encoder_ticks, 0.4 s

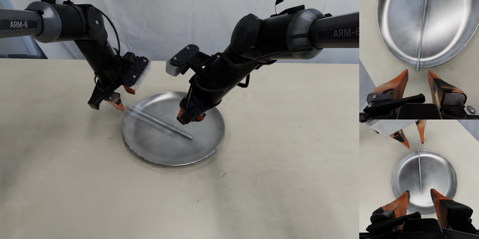R joints 23 113 -77 28 41 -51, 381 -34 99, 24 42 -88, 86 -50 -1, 52. L joints -19 127 -98 -11 53 105, 458 124 65, 19 -20 -96, -87 42 -26, 44. Camera -17 -7 468, 71 -1 -71, 0 -100 2
2312,3335,1169,2362,2512,1466,52,1835,3489,931,1925,2652,3241,44

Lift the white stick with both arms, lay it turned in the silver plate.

2316,3352,1153,2370,2520,1455,52,1830,3512,901,1928,2678,3273,43
